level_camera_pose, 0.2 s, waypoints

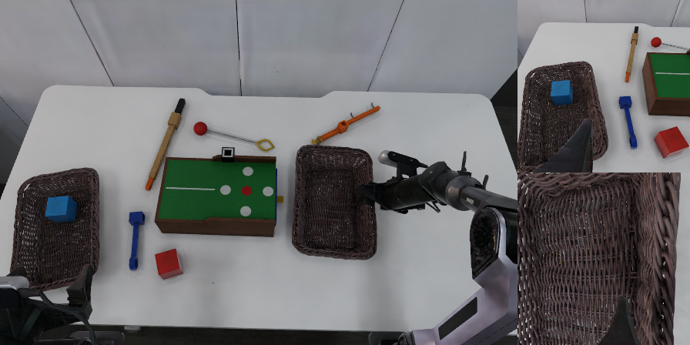R 283 806 362, -28 93 24, 94 31 -11, 56. L -320 582 134, -2 51 86, 100 -1 3, 99. Camera 884, 1 88 48, 100 -1 0
R571701340472593524594531489056 L420646284498551586600499503099

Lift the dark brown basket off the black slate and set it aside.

R569704340471593523594531490056
